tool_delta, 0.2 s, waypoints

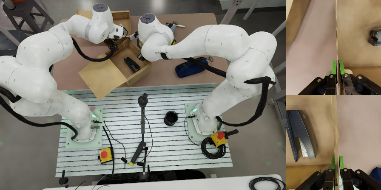R 21 963 602, 0 100 0, 77 0 64, 8. L -197 961 664, 0 100 0, 65 0 -76, 4. Camera 1081, 0 94 35, 100 0 0

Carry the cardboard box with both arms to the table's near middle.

R478520499500500501493 L520522500500500501496
